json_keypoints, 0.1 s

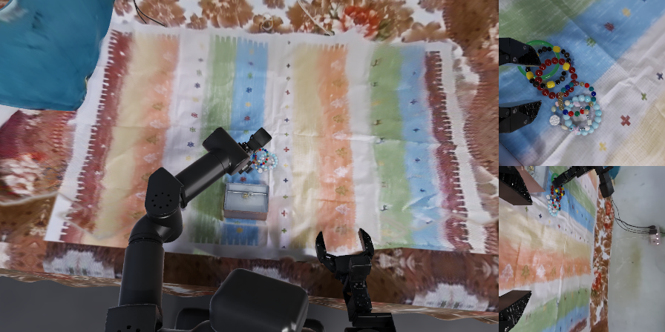R 372 -227 198, 94 14 -30, 16 -99 3, 82. L 612 78 45, 36 -6 -93, -65 -74 -20, 18. Camera 54 33 1357, 38 1 -92, 8 -100 2
{"right": {"points": [258.5, -244.7, 233.4, 363.6, -176.9, 196.3, 379.8, -278.0, 198.8]}, "left": {"points": [569.3, 85.9, 157.1, 599.6, 64.0, 41.4, 624.3, 92.3, 48.9]}}

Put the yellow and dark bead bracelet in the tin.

{"left": {"points": [568.6, 85.9, 149.5, 598.9, 64.3, 33.8, 623.3, 92.3, 41.2]}}
